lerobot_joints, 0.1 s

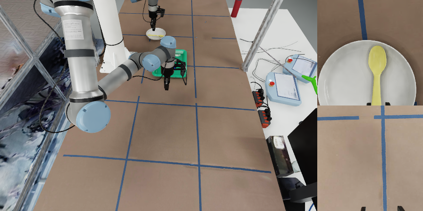R joints 44 -84 119 -91 119 57, 404 -371 160, 0 -1 -100, 0 -100 1, 47. L joints -19 -80 -122 -112 -103 -71, 237 390 77, 1 0 -100, -12 -99 0, 23. Camera 435 -1116 982, -7 58 -81, 100 9 -2
{"right_j1.pos": 44.3, "right_j2.pos": -83.5, "right_j3.pos": 119.2, "right_j4.pos": -90.6, "right_j5.pos": 118.5, "right_j6.pos": 56.8, "right_grip.pos": 53, "left_j1.pos": -19.1, "left_j2.pos": -79.7, "left_j3.pos": -122.3, "left_j4.pos": -112.2, "left_j5.pos": -103.1, "left_j6.pos": -71.3, "left_grip.pos": 27}

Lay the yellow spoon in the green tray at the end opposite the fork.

{"right_j1.pos": 44.3, "right_j2.pos": -83.5, "right_j3.pos": 119.2, "right_j4.pos": -90.6, "right_j5.pos": 118.5, "right_j6.pos": 56.8, "right_grip.pos": 53, "left_j1.pos": -18.8, "left_j2.pos": -80.5, "left_j3.pos": -120.7, "left_j4.pos": -113.2, "left_j5.pos": -102.9, "left_j6.pos": -71.1, "left_grip.pos": 34}
